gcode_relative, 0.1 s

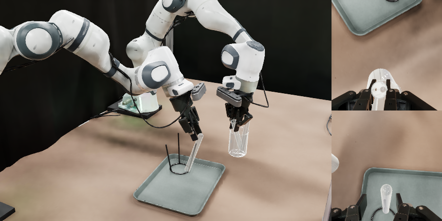R 485 90 166, 45 4 -89, 15 -99 3, 53. L 572 279 139, -16 2 -99, -88 45 15, 21. Camera 954 -1038 767, -43 82 -38, 88 47 0

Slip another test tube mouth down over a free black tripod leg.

T1 G91 G1 X-3.0 Y-0.9 Z9.0 A0.8 B0.9 C0.6 S52.3
T2 G91 G1 X0.4 Y0.7 Z14.7 A0.0 B0.0 C0.0 S0.0
